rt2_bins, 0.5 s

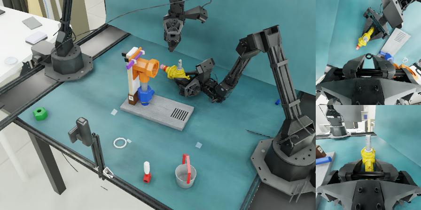R 192 23 31, 22 97 -10, 98 -22 -1, 40. L 163 53 181, -2 -1 -100, -85 -52 3, 23. Camera -682 -439 796, 61 40 -69, 55 -84 0

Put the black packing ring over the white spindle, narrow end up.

0 128 128 128 128 128 128 255 145 115 112 127 128 137 184
